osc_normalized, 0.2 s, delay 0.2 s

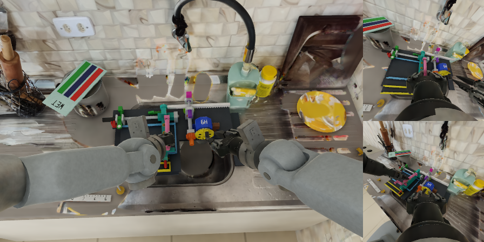R 496 -168 176, 58 39 -72, 56 -83 1, 30. L 516 -29 153, 59 -19 -78, 7 -96 29, 14. Camera 126 -62 952, 48 -2 -88, -4 -100 0

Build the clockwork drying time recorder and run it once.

[0.000, 0.000, 0.000, 0.000, 0.000, 0.000, 0.41, 0.014, 0.000, -0.004, 0.000, 0.000, 0.000, 1.00]
